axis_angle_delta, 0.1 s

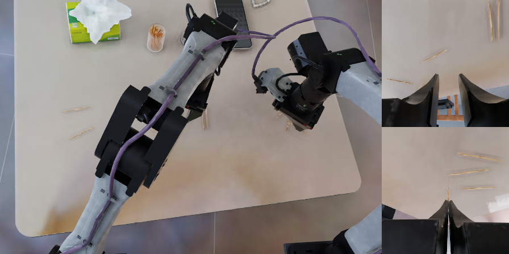R 302 -227 54, -1 -1 -100, 82 -57 0, 1. L 323 57 58, -6 4 -100, -38 -92 -1, 28. Camera 0 203 859, 34 -19 -92, -7 -98 18

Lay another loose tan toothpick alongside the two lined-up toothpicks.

right position: 0.6 3.5 1.1; rotation: 0.00 -0.01 -1.00 10.8; gripper: 0.0
left position: 1.4 3.8 0.6; rotation: -0.20 -0.24 -0.95 10.4; gripper: 2.8
